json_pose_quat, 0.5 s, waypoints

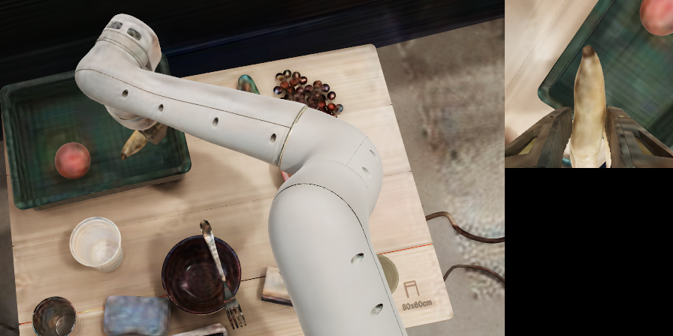R 697 88 163, 1 0 -100, 80 59 1, 33. Camera 166 27 1331, 34 -8 -94, -24 -97 0
{"arm": {"position": [0.697, 0.088, 0.163], "rotation": [0.003, 0.450, 0.893, 0.002], "gripper": 0.033}}

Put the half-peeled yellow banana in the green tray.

{"arm": {"position": [0.723, 0.147, 0.115], "rotation": [0.001, 0.447, 0.895, 0.000], "gripper": 0.000}}
